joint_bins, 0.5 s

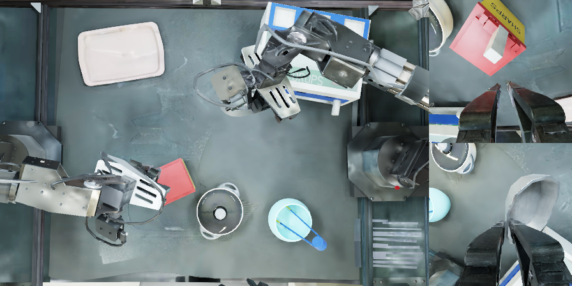R joints -31 4 3 26 83 -55, 107 -97 217, -37 21 -90, 87 41 -26, 3. L joints -12 -8 28 14 55 93, -23 112 151, 13 -28 -95, 38 90 -21, 5. Camera 1 -1 861, 6 -3 -100, 0 -100 3

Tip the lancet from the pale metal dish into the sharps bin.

136 116 136 67 128 186 0 147 105 171 150 86 62 58
